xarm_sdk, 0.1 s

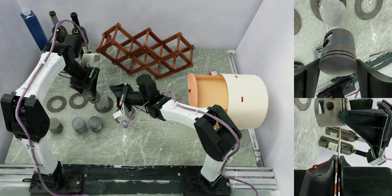R 341 93 196, 20 93 -30, -3 32 95, 2. L 342 195 175, 11 -34 -93, -35 -89 29, 57. Camera -150 -23 944, 52 -3 -85, 0 -100 4
right.set_servo_cartesian([340.8, 92.8, 196.2, 107.7, 5.3, 169.4])
right.set_gripper_position(22)
left.set_servo_cartesian([342.2, 194.6, 174.5, 162.8, -12.5, -17.5])
left.set_gripper_position(564)

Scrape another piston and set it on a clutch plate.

right.set_servo_cartesian([343.6, 94.7, 206.0, 106.4, 6.5, 168.7])
right.set_gripper_position(0)
left.set_servo_cartesian([321.4, 190.9, 177.4, 169.0, -18.1, -42.4])
left.set_gripper_position(160)
